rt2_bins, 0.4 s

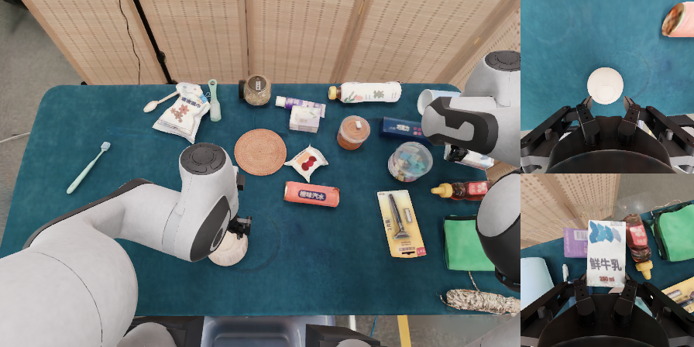R 579 -526 90, -6 -25 -97, -97 22 1, 60. L 290 85 115, -17 -1 -99, -5 -100 2, 64. Camera 161 -11 861, 36 2 -93, 7 -100 0

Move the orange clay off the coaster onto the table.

0 128 128 128 128 128 128 192 128 128 128 128 128 128 63
